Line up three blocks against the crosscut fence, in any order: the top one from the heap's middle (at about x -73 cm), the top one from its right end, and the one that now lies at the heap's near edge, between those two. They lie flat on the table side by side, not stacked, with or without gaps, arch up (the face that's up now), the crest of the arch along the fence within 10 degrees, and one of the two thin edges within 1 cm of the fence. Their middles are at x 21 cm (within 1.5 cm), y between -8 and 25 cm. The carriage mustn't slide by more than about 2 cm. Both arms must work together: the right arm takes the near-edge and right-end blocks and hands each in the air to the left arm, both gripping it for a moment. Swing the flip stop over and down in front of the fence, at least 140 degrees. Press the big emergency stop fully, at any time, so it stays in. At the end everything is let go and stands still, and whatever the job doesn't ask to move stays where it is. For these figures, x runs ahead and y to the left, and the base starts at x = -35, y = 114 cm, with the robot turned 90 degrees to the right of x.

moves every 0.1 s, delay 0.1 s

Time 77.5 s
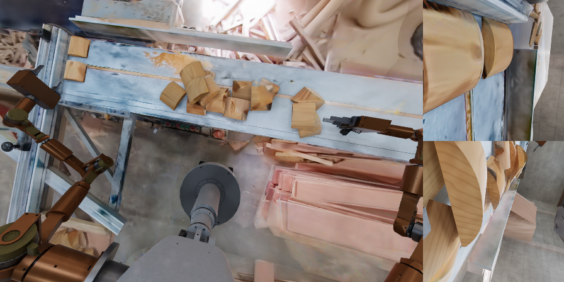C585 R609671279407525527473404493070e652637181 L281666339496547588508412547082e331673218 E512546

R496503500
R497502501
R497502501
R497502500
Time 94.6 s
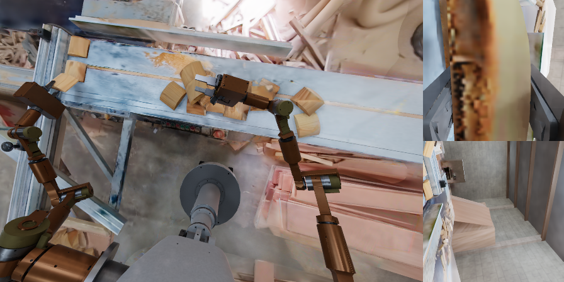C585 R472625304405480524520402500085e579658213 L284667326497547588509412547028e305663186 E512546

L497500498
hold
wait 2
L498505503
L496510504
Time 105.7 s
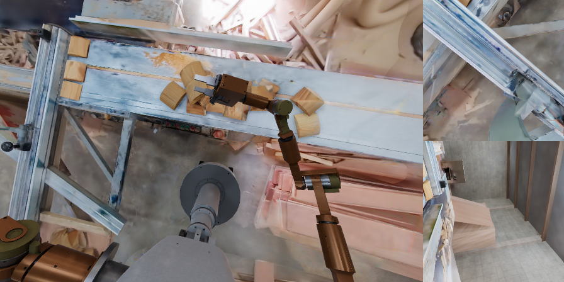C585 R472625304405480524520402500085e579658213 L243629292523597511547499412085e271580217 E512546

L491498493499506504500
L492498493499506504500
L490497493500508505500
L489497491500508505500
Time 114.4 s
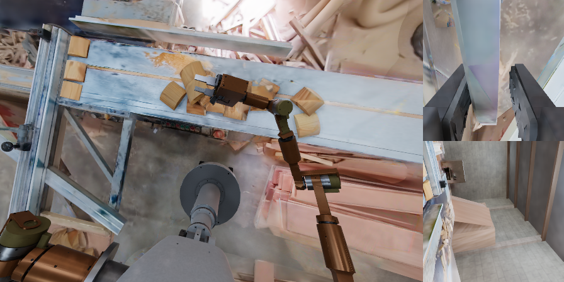C585 R472625304405480524520402500085e579658213 L216652272499600500481500402017e268592206 E512546

L500500500500500500495
L500500500500500500495
L500500500500500500495
L500500500500500500495
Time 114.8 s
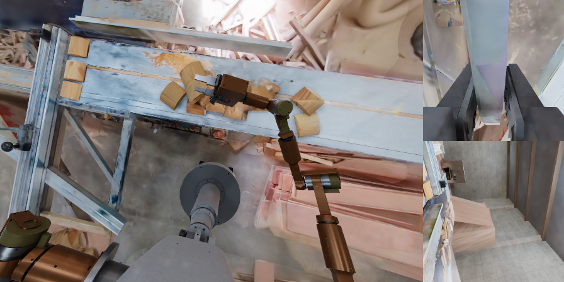C585 R472625304405480524520402500085e579658213 L217652272499600501481501402011e268593206 E512546

L500500500500500500495
L500500500500500500495
L500500500500500500508
hold
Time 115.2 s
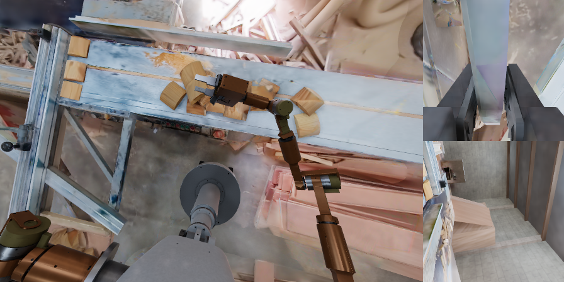C585 R473625304405480524520402500085e579658213 L217652272499600501481500402011e268593206 E512546

L505496500500500501500
L509492499500500503500
L509492497500500503500
L510493497501500503500
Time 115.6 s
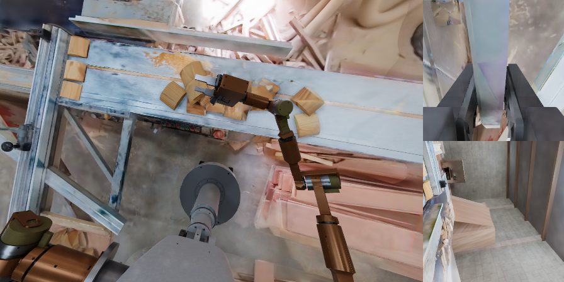C585 R473625304405480524520402500085e579658213 L219650272496600500481500402011e268593203 E512546

L510493497501500504500
L509494497500500504500
L511495497500500503500
L512494497501500503500
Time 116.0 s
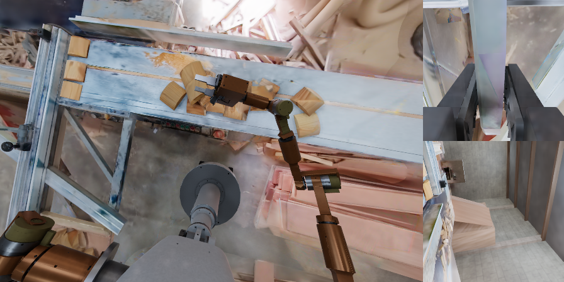C585 R473625304405480524520402500085e579658213 L223647271491600502481500402011e267595197 E512546

L511495497501500504500
L511497497500500504500
L512497497500500503500
L512497497501500503500
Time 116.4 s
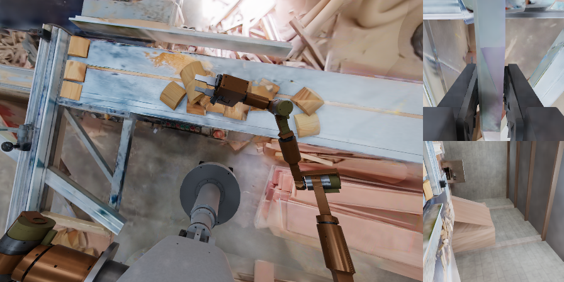C585 R473625304405480524520402500085e579658213 L228645270485599503481500402011e267597193 E512546

L512498497501500504500
L513499497500500504500
L512499497500500503500
L512500497501501503500
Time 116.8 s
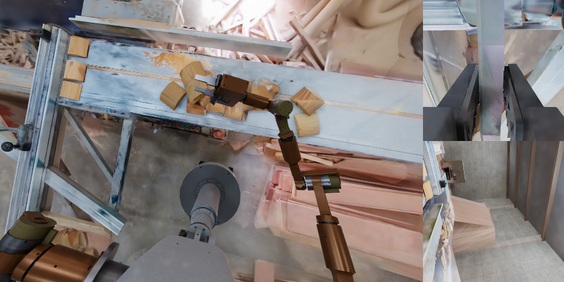C585 R473625304405480524520402500085e579658213 L234644269480598503482500402011e267600189 E512546

L513501497501501503500
L513501497500500503500
L512502497500500504500
L513503497501500504500
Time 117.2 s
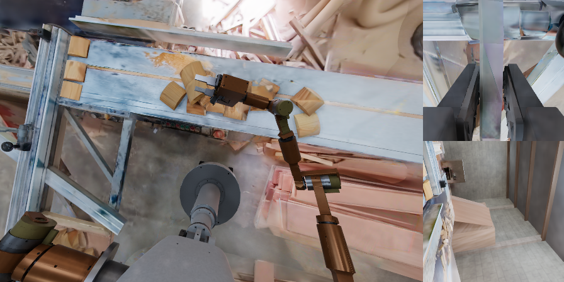C585 R473625304405480524520402500085e579658213 L239644268475597505482500402011e267602186 E512546

L512503498501500503500
L512505498500501503500
L513505497501501503500
L512505498501500503500
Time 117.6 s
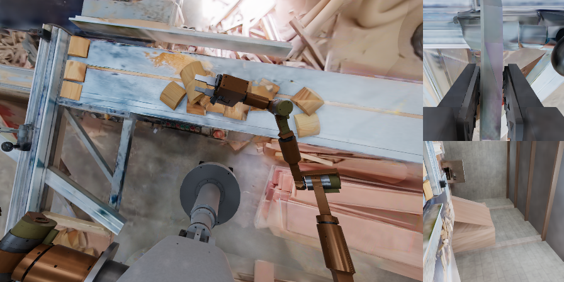C585 R472625304405480524520402500085e579658213 L244645267469595506482500402011e268604184 E512546

L511507498500500503500
L512507498500500503500
L511507497501500503500
L510508498501501504500
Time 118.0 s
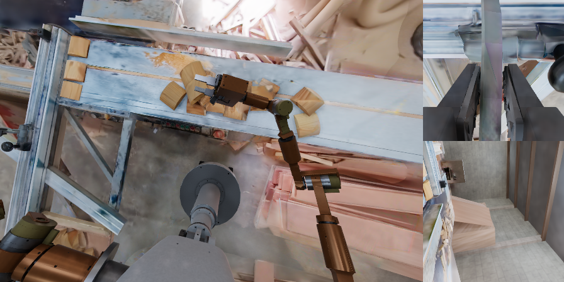C585 R472625304405480524520402500085e579658213 L249647266464593507482500402011e268606182 E512546

L510509498500500504500
L510509498500500503500
L510509499501501503500
L509511498501500503500
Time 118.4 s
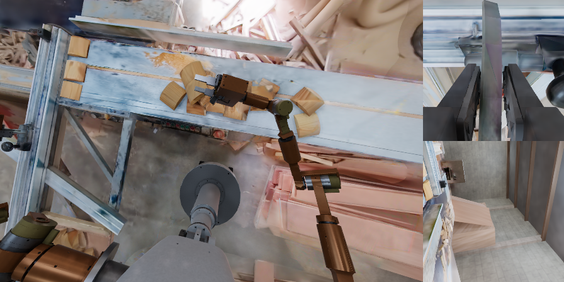C585 R472625304405480524520402500085e579658213 L253651265459591508481500402011e269608180 E512546

L508511498501500503500
L508511499501500503500
L508511499501500503500
L507511499500500503500
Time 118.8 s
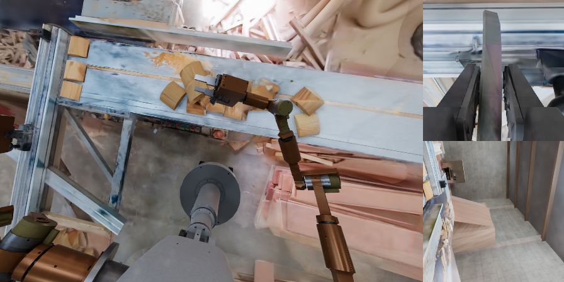C585 R472625304405480524520402500085e579658213 L257655265455589509481500402011e270610179 E512546

L505512499500500504500
L505512499501500504500
L505512499501500503500
L504513500501500503500
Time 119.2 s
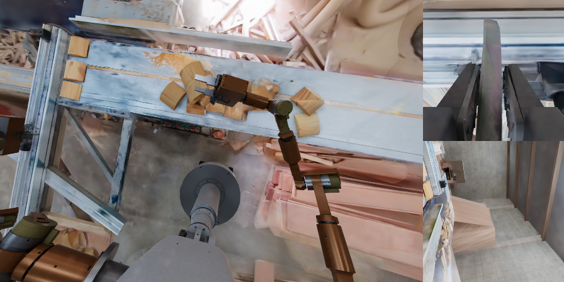C585 R472625304405480524520402500085e579658213 L259660264450586510481500402011e271613178 E512546

L503514499501500503500
L503513499501500503500
L502512500501500504500
L501513500500500504500
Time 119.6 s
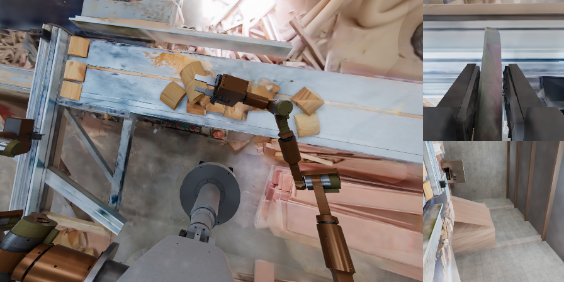C585 R472625304405480524520402500085e579658213 L261666264446583511481500402011e272615177 E512546

L501513500500500503500
L500513500501500503500
L499513500501500504500
L499513501501500504500
